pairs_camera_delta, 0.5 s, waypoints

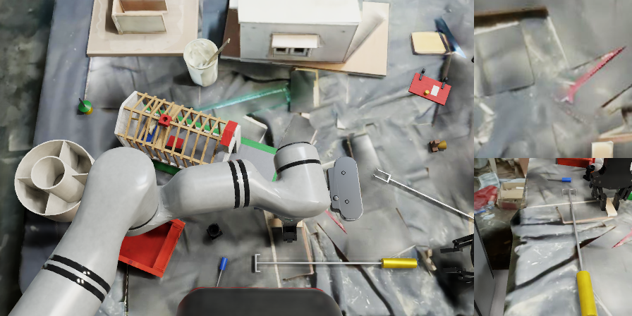R 389 185 784, -70 23 68, 0 -95 32, 29. L 97 124 845, 6 32 95, 3 95 -32, 22. Camera 853, -1 -32 -95

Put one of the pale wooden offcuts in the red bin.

R: grip=+1 | L: position x=-3 y=-7 z=-19 rotation rx=-0.1 ry=-0.1 rz=-0.2 grip=-22
